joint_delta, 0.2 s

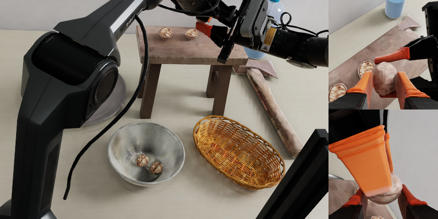R joints 5 107 -66 -64 -53 22, 426 -26 276, 49 87 -2, 78 -43 46, 36. L joints -35 107 -108 -7 51 5, 415 -13 299, 55 -47 -70, -63 -78 3, 28. Camera -263 201 704, 68 -18 -71, -11 -98 14

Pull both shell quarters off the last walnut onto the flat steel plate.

R500500500500500500493 L500496494503505499493
